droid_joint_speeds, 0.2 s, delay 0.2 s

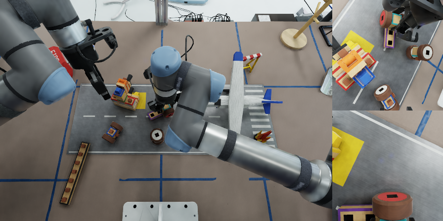R joints 32 -38 75 -87 111 41, 480 -25 40, -2 -1 -100, 42 -91 0, 48. L joints -50 -130 -95 -70 -147 15, 468 173 202, -38 -19 -91, -78 -46 42, 33. Camera 226 -18 691, 35 -1 -94, -1 -100 1

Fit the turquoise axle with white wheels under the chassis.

[0.21, -0.16, 0.70, -0.61, 0.13, -0.18, 0.45, 0.14, 0.01, -0.08, -0.20, 0.20, -0.37, 0.21]
